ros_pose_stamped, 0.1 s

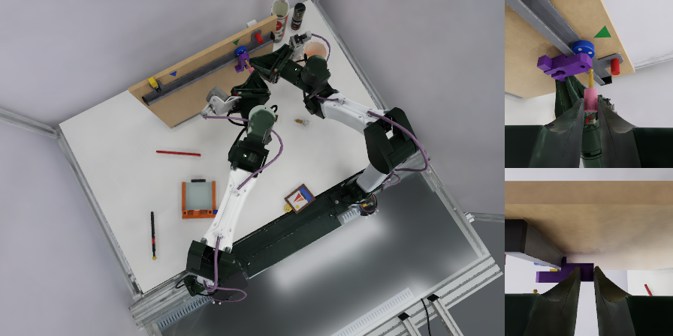R 520 -150 237, 88 47 2, 1 0 -100, 14. L 452 -107 307, 97 -23 -10, -2 -47 88, 15. Camera 166 55 958, 10 -6 -99, -49 -87 1
right_pose: {position: {x: 0.5198, y: -0.1502, z: 0.2371}, orientation: {x: -0.602, y: 0.360, z: -0.367, w: 0.610}}
right_gripper: {position: 0.0137}
left_pose: {position: {x: 0.4517, y: -0.1075, z: 0.3070}, orientation: {x: 0.674, y: 0.312, z: 0.529, w: 0.412}}
left_gripper: {position: 0.0146}

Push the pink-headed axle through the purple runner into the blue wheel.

right_pose: {position: {x: 0.5243, y: -0.1510, z: 0.2370}, orientation: {x: -0.606, y: 0.360, z: -0.362, w: 0.610}}
right_gripper: {position: 0.0000}
left_pose: {position: {x: 0.4559, y: -0.1096, z: 0.2951}, orientation: {x: 0.688, y: 0.302, z: 0.523, w: 0.402}}
left_gripper: {position: 0.0000}
